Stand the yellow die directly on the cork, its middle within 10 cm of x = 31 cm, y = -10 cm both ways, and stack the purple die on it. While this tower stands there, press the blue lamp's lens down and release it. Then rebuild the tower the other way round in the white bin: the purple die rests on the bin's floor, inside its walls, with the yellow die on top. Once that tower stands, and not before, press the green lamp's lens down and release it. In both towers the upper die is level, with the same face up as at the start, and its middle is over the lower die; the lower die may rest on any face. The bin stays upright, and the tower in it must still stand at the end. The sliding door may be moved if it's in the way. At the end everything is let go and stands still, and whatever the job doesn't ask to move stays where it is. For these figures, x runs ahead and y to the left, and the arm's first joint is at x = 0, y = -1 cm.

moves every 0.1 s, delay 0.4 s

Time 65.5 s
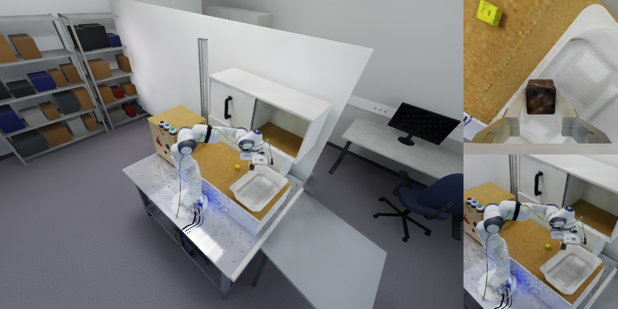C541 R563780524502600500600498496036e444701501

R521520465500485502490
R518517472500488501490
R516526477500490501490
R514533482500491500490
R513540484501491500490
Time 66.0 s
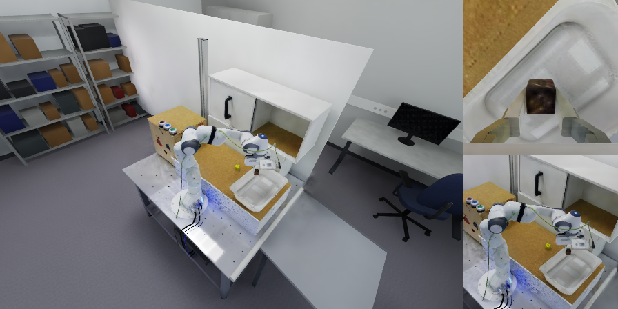C541 R570781513501600500600499508036e450701502

R509534487501492500490
R504538491501494500490
R501539495502495500490
R498539497502496499490
R497529498503496499490
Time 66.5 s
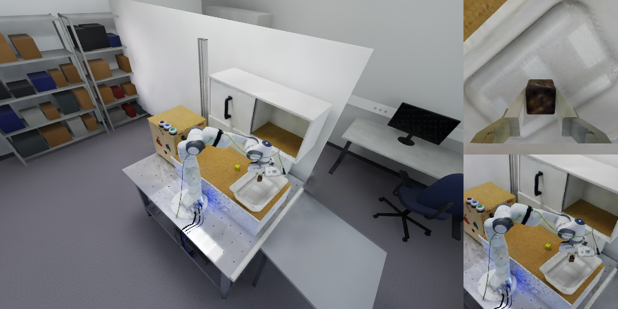C541 R577792504500600498598501518036e459702503

R496525499503497499490
R496521499503497499490
R496520500503497499490
R495519500503497499490
R495517500503497499490
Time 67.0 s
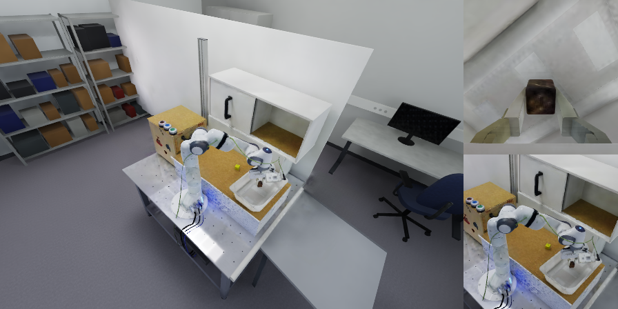C541 R579804502499600497598502521036e465703504

R495515500503497499490
R495514499503497499490
R496513499503497499490
R496513499503497500490
R496512499503498500490
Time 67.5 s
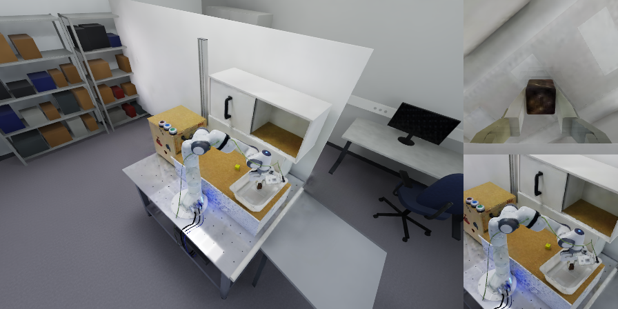C541 R579810502499600497598501521036e467703505

R496509500503498499490
R496506499503498499490
R495504499503497499490
R495503499503497499490
R495503500503497499490
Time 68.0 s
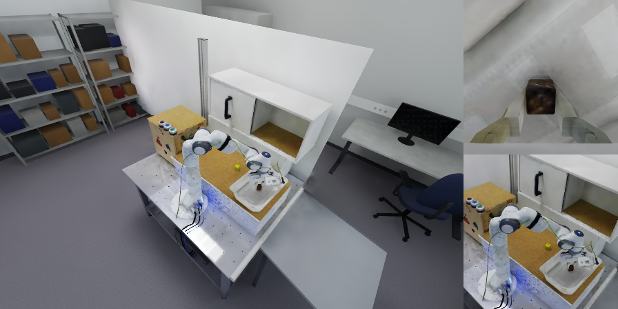C541 R579814502499600497598502521036e469704505

R495502500503498499490
R495501500
R495500501
R496500501
R496500502
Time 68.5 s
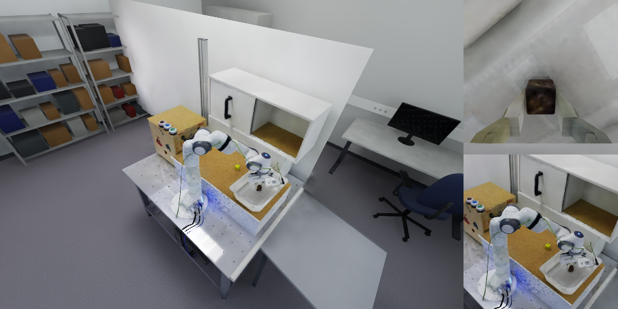C541 R579815502500600498597501523036e469704505

R497500502
R498500502
R499500502
hold
hold
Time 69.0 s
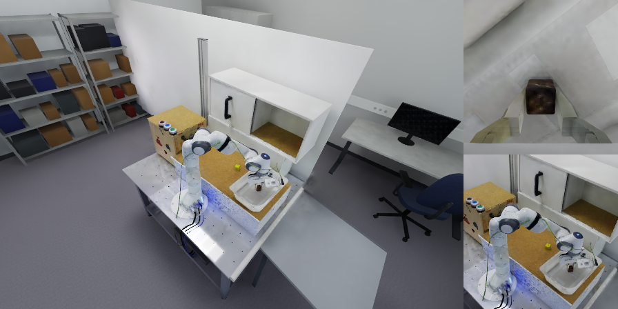C541 R578815501500600500597500524036e468703504

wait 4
R500500500500501500514
R500500500500501500513
R500500500500501500511
hold
R502498499
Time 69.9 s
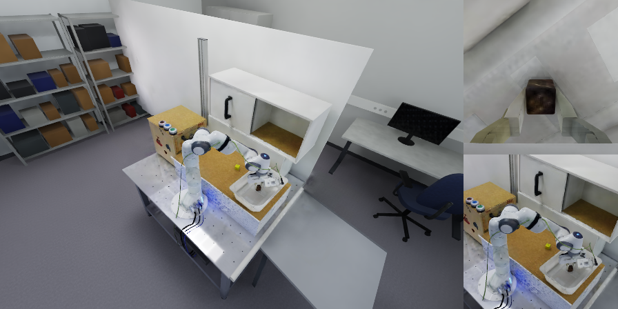C541 R577815502500600500597500524037e468703504

R502498499
R502484500500501500519
R501471501500501500519
R498452505500502500509
R494437508499504501500
R486431517499508501500
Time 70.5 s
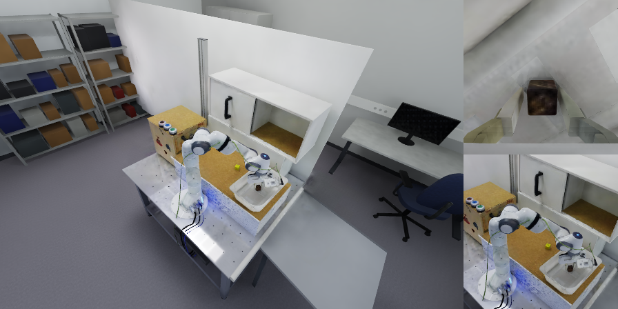C541 R577815502500600500597500524054e467703504

R479431524498512502500
R474445530497514502500
R471460532497516502500
R471472531496516502500
R470484531496517502500
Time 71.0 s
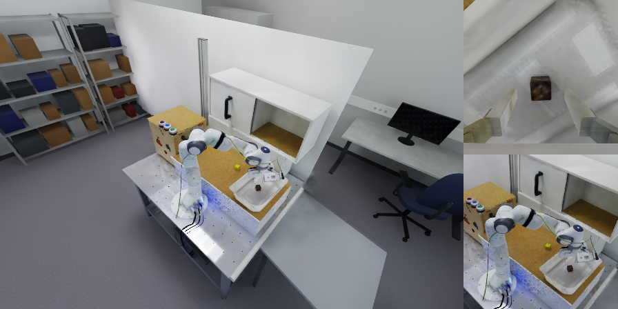C541 R576798506501600503598498519067e460702503

R468491531496518502500
R467496530496517502500
R466499530496518502500
R465500531497518502500
R466500531497518501500
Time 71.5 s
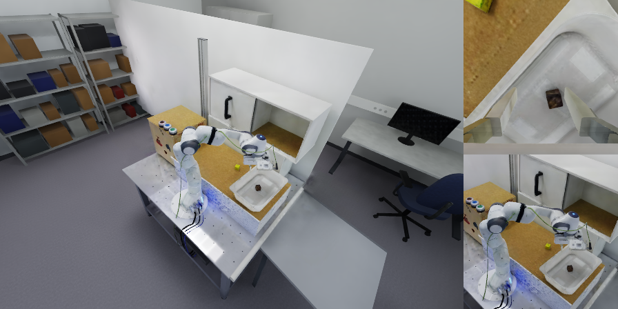C541 R567784520501600503600499499067e449701502

R466503532497517501500
R466505534498517501500
R466507534498517501500
R467513534499517501500
R469517533499516500500
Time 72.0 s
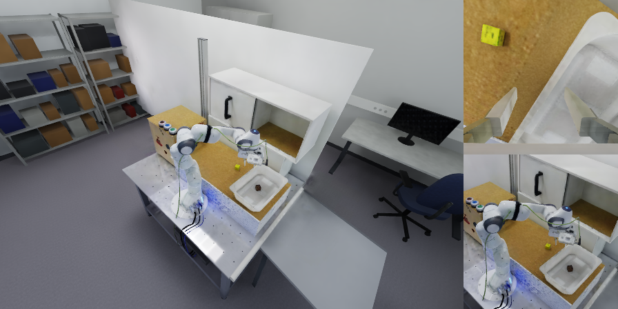C541 R557784533501600502597500477067e442701501

R472520531499515500500
R477523526498512499500
R482524521499509499500
R486522516499507499500
R489519512499506499500
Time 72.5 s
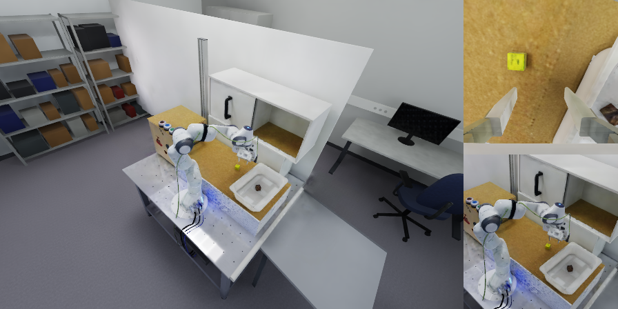C541 R546787546499600501592501460067e437702502

R492516509499504499500
R494514507499503499500
R496512506
R497510505
R498510506
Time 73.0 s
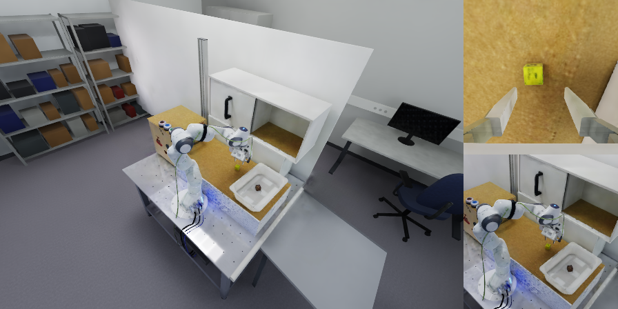C541 R538796555499600501587502450067e435702503

R498510506
R498510506
R499508505
R501506504
R502504504
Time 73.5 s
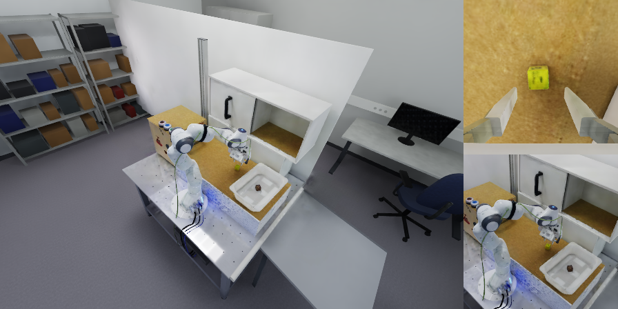C541 R537800556499600501586501449067e435702503

R502503504
R502502503
R502502503
R502502503
R502502501
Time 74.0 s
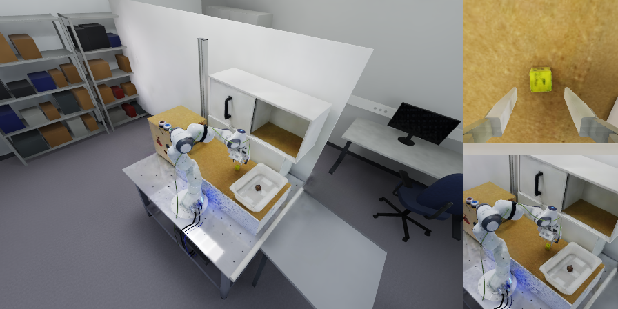C541 R536802557499600501586501449067e435702503

R503501500
R503499498
R503498498
R503498498
R502498499
